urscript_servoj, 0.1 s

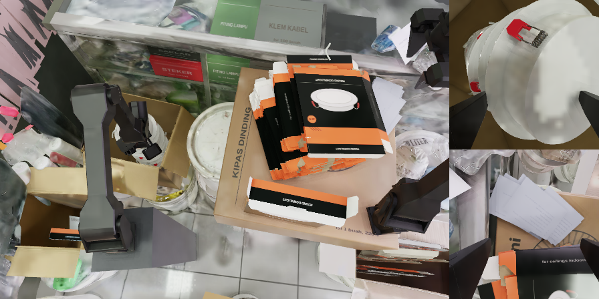R joints -15 103 95 -83 0 81, 315 -394 154, -2 0 -100, -99 11 2, 86. L joints 1 162 66 29 -16 -117, 396 365 -275, 37 28 -89, 76 46 46, 85. Camera -53 57 684, 36 -1 -93, -7 -100 -2
servoj([-0.2591, 1.8032, 1.6608, -1.4522, 0.0051, 1.4201]) # right
rq_move(0) # right
servoj([0.0261, 2.8350, 1.1539, 0.5130, -0.2718, -2.0441]) # left
rq_move(2) # left

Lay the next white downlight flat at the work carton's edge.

servoj([0.0092, 2.9001, 1.1331, 0.6941, -0.3335, -2.0333]) # left
rq_move(1) # left
